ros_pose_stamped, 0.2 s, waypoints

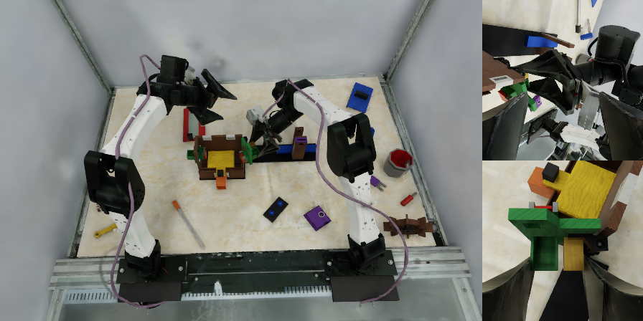R 353 -17 115, -35 80 -48, 92 40 0, 52. L 417 70 250, 42 -67 -61, 28 -54 79, 75. Camera -194 7 963, 51 2 -86, -2 -100 -4
right_pose: {position: {x: 0.3531, y: -0.0167, z: 0.1148}, orientation: {x: -0.471, y: -0.721, z: -0.279, w: 0.425}}
right_gripper: {position: 0.0516}
left_pose: {position: {x: 0.4172, y: 0.0700, z: 0.2505}, orientation: {x: 0.867, y: 0.226, z: 0.132, w: 0.423}}
left_gripper: {position: 0.0755}

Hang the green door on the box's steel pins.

right_pose: {position: {x: 0.3531, y: -0.0167, z: 0.1080}, orientation: {x: -0.471, y: -0.721, z: -0.280, w: 0.425}}
right_gripper: {position: 0.0113}
left_pose: {position: {x: 0.4173, y: 0.0700, z: 0.2504}, orientation: {x: 0.868, y: 0.226, z: 0.132, w: 0.423}}
left_gripper: {position: 0.0746}
